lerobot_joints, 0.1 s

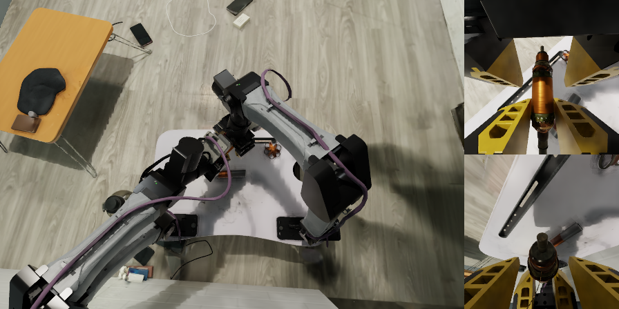R joints 37 111 91 -74 -18 83, 248 25 106, -23 21 -95, -72 -69 2, 66. L joints -34 53 25 -13 8 7, 223 53 103, 53 -53 -66, -70 -71 0, 29. Camera 55 5 717, 26 2 -97, 3 -100 -2
{"right_j1.pos": 37.2, "right_j2.pos": 110.8, "right_j3.pos": 91.2, "right_j4.pos": -73.7, "right_j5.pos": -17.7, "right_j6.pos": 83.3, "right_grip.pos": 70, "left_j1.pos": -33.7, "left_j2.pos": 53.4, "left_j3.pos": 24.6, "left_j4.pos": -13.1, "left_j5.pos": 8.2, "left_j6.pos": 7.4, "left_grip.pos": 31}

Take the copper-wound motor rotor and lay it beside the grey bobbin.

{"right_j1.pos": 37.1, "right_j2.pos": 110.8, "right_j3.pos": 91.8, "right_j4.pos": -73.6, "right_j5.pos": -17.7, "right_j6.pos": 82.9, "right_grip.pos": 70, "left_j1.pos": -33.7, "left_j2.pos": 53.4, "left_j3.pos": 24.6, "left_j4.pos": -13.1, "left_j5.pos": 8.2, "left_j6.pos": 7.4, "left_grip.pos": 0}
